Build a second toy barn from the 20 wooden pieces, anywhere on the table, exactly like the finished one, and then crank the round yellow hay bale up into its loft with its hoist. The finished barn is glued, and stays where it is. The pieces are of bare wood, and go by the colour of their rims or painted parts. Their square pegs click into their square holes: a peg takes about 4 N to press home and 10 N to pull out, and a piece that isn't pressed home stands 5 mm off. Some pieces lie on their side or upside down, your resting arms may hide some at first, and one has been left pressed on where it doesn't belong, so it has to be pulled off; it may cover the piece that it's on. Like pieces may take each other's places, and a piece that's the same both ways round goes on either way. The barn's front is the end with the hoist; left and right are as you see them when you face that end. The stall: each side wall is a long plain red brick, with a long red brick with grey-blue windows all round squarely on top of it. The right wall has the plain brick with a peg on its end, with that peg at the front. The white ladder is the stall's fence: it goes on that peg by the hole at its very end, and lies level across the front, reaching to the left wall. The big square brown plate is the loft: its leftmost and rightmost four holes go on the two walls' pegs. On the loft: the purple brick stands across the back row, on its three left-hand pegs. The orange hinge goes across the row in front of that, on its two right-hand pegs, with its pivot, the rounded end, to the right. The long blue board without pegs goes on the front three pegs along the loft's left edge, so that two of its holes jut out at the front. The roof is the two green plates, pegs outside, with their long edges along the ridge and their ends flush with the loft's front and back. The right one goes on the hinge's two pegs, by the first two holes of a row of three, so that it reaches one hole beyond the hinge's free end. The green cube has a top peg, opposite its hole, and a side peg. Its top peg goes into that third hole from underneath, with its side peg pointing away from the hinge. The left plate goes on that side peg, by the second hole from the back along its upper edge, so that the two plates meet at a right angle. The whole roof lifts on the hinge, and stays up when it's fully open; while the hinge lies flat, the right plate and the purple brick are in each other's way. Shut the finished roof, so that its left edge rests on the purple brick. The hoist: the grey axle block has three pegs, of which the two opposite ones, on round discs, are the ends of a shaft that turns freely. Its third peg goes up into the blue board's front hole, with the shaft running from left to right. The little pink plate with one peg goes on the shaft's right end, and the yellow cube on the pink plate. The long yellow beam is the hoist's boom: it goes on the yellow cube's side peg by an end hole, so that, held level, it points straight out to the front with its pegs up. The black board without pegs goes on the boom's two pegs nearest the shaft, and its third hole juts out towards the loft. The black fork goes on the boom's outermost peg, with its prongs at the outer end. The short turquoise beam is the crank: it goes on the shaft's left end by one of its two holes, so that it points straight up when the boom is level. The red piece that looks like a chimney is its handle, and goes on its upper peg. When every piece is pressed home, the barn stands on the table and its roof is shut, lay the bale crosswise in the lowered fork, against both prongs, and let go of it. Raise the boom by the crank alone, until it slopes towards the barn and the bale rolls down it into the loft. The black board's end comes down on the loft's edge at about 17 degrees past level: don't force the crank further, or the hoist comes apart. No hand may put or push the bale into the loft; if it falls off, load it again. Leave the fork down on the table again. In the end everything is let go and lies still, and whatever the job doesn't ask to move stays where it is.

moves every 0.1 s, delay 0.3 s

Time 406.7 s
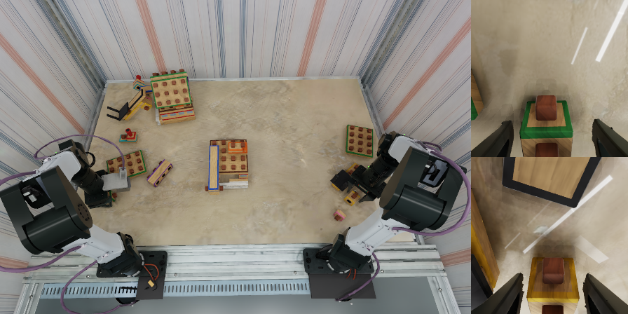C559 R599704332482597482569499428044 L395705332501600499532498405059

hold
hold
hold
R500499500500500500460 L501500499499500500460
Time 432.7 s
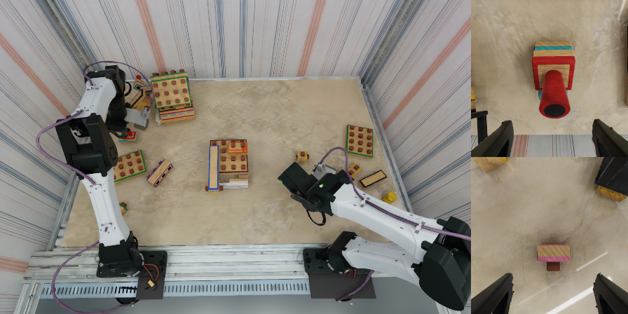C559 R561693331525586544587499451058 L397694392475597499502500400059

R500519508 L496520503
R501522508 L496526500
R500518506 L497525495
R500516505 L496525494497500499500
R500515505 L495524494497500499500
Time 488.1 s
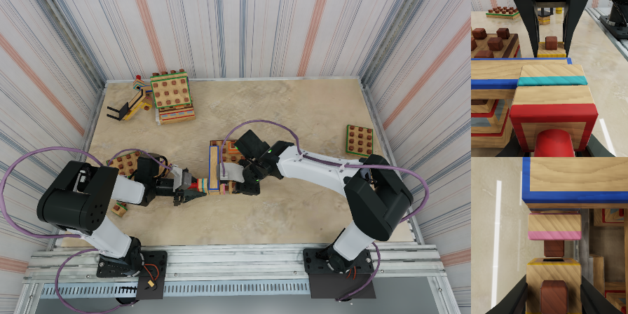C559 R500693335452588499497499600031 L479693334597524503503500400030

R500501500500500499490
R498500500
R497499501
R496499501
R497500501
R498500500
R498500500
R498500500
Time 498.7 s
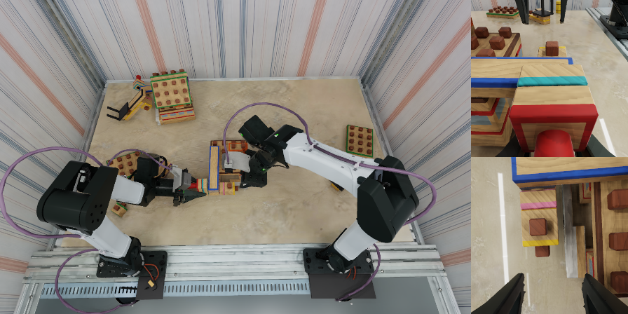C559 R508683338459591499507504600046 L478693334597524503503500400030

R532491526497528498500
R533492526497528498500
R534493524497529498500
R535494523497529498500
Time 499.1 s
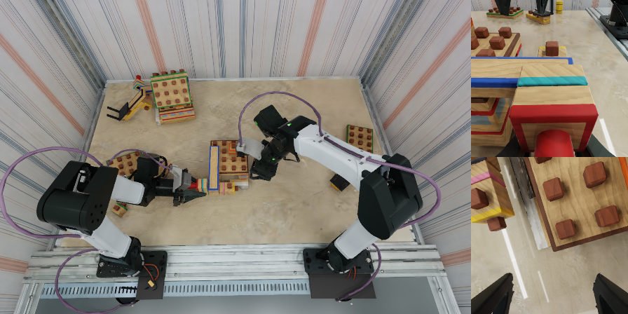C559 R519684348464593504535510593058 L478693334597524503503500400030

R535495521496529498500
R537497520496528498500
R538498517496528498500
R538499516495528497500
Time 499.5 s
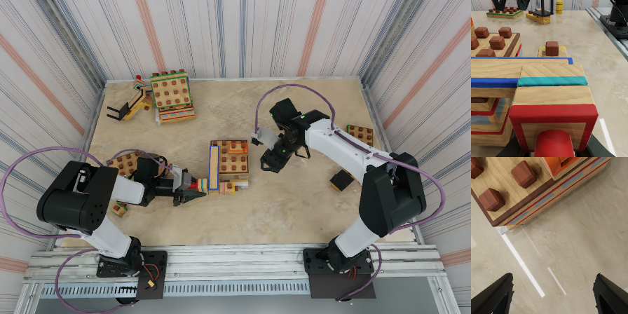C559 R528684354468594509556512582058 L478693334597524503503500400030

R539500513495529497500
R539501512495529497500
R540503511495529497500
R540504509494529497500
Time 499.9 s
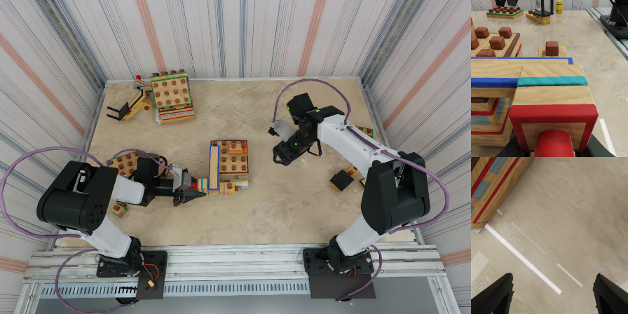C559 R542685360473596512578514561058 L478693334597524503503500400030

R541505506494529497500
R541505504493528497500
R541505502493528497500
R541505500493529497500
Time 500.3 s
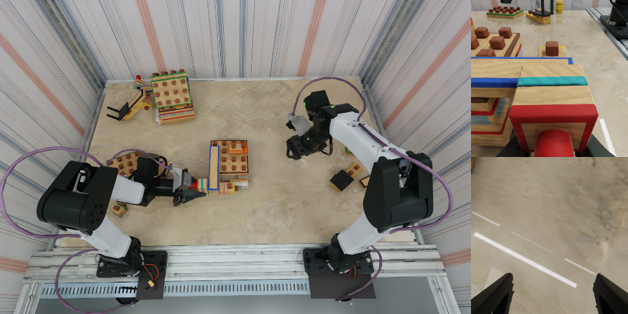C559 R554686363479597514592515537058 L478693334597524503503500400030

R541505499494529497500
R541504498494529497500
R542505495494529497500
R541506493493529498500
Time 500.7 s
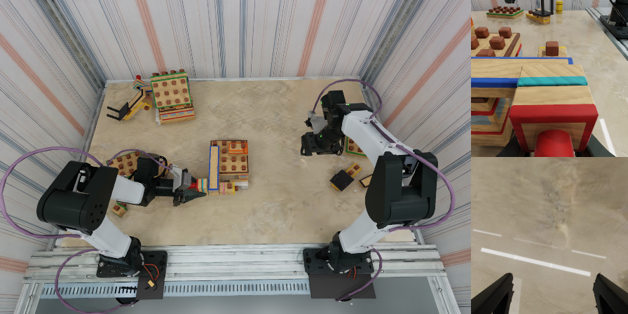C559 R566688364484598514598515510058 L478693334597524503503500400030

R541506491493529498500
R540506489493529498500
R539506486493529497500
R538506485492529497500
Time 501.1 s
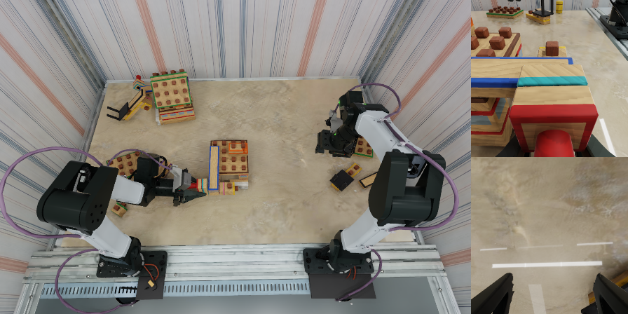C559 R579689364489599513598513482058 L478693334597524503503500400030

R538507482492529497500
R538507481492529498500
R537506479492529498500
R536507477492529498500
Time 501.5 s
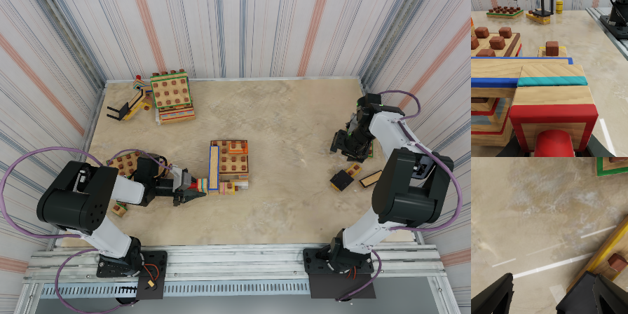C559 R589690362493599511591511460058 L478693334597524503503500400030

R534507475492529498500
R532507475492527498500
R522506479492521498500
R518507479492518499500
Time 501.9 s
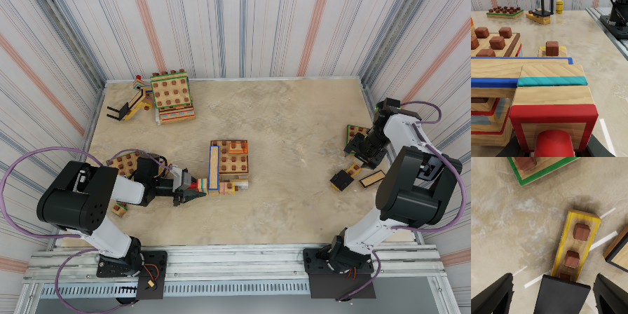C559 R601691358496600508576508436058 L478693334597524503503500400030

R515506480493517499500
R517505480494517499500
R515504480494515498500
R509504483494511499500
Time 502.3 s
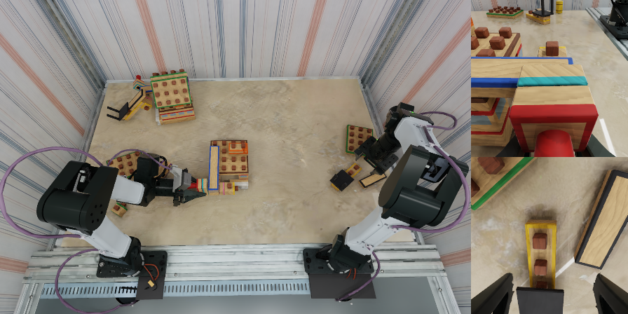C559 R609692354498600505561505421058 L478693334597524503503500400030

R506505484494509499500
R506505484494509499500
R508505484494509500500
R508505483494509500500
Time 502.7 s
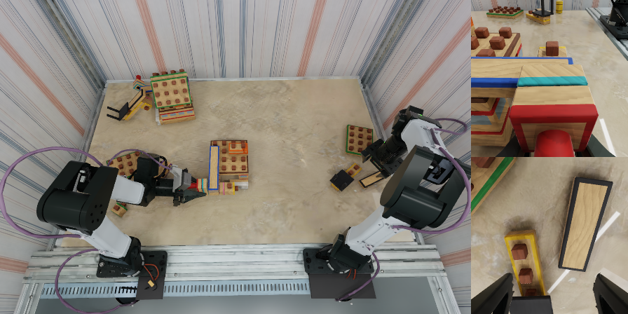C559 R613692351499600504553504416058 L478693334597524503503500400030

R508505483494509500500
R506504485495508499500
R503504487495506499500
R501504488495505500500
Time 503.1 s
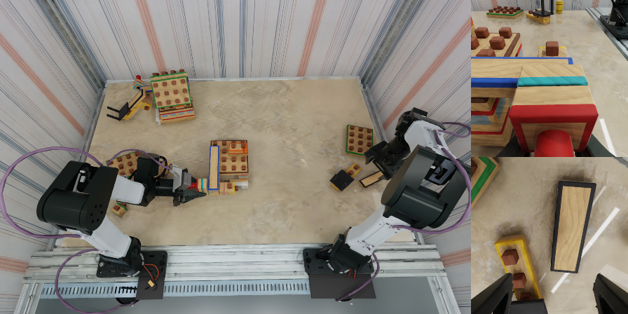C559 R615692350499600503549503413058 L478693334597524503503500400030

R501504489495504500500
R501503489495504500500
R500503489495504500500
R500503491496503500500
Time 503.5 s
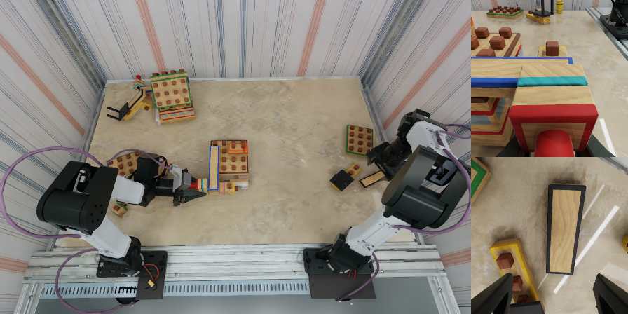C559 R616693349500600502546502411058 L478693334597524503503500400030

R500502493497502500500
R500502496
R500501498
hold
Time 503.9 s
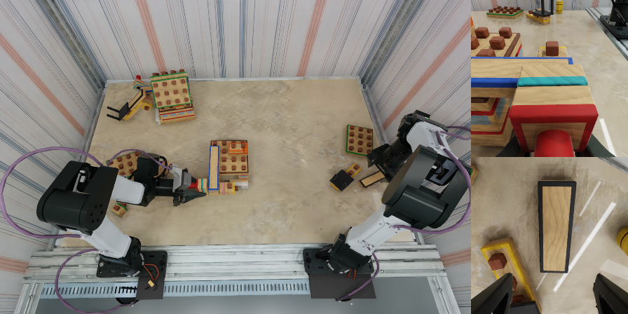C559 R616693347500600499544499410058 L478693334597524503503500400030

hold
hold
hold
R501507504502500499500
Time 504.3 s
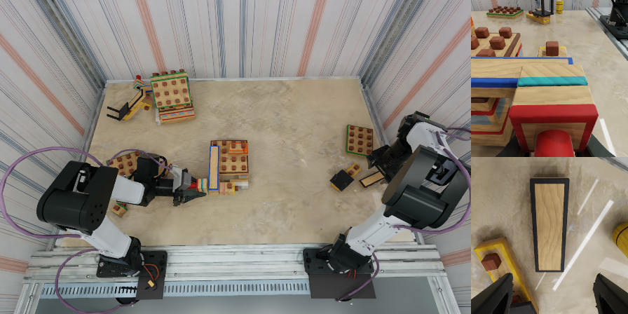C559 R616693346500600498543498410058 L478693334597524503503500400030

R501514507503500499500
R502519509503500498500
R504520513505499497500
R506513515506499496500
R507511515507499496500
R507510515507500496500
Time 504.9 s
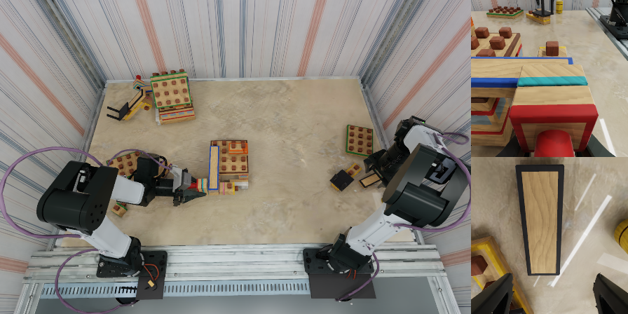C559 R615699344498600494542496410058 L478693334597524503503500400030

R506511513506499497500
R505508513505499497500
R505506513505499497500
R504506513505499497500
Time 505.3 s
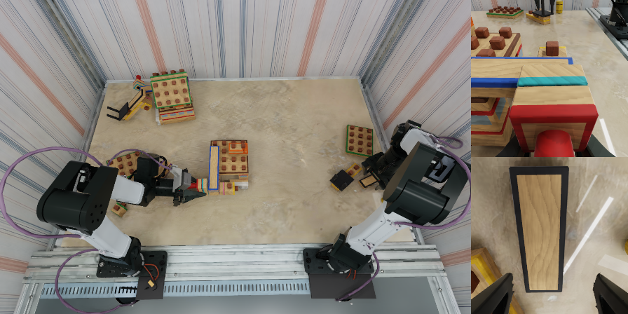C559 R615703344498600495542497409058 L478693334597524503503500400030

R504506511505499498500
R504507510504499498500
R504507510504499498500
R503505511504499498500
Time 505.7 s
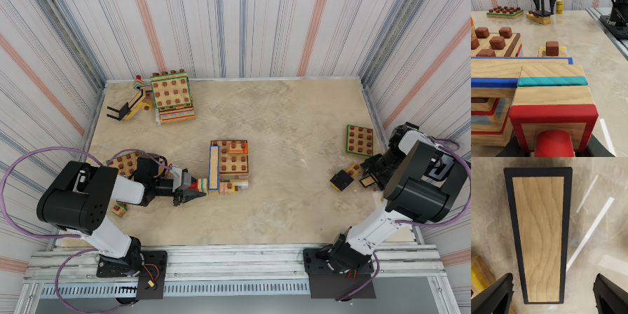C559 R615705344498600495542497409058 L478693334597524503503500400030

R504503511504499498500
R504501512505499497500
R504500512505499497500
R504500512505499497500
